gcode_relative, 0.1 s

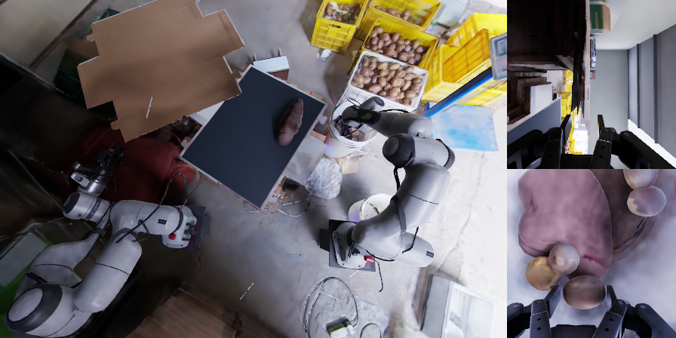R 662 -438 259, -3 26 -96, -90 -43 -8, 66. L 299 724 623, 94 -35 3, -3 0 100, 40. Camera 24 10 1466, 26 6 -96, 10 -99 -4

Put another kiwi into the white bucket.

T1 G91 G1 X0.0 Y0.0 Z0.0 A0.0 B0.0 C0.0 S66.3
T2 G91 G1 X0.0 Y0.0 Z0.0 A0.0 B0.0 C0.0 S39.8
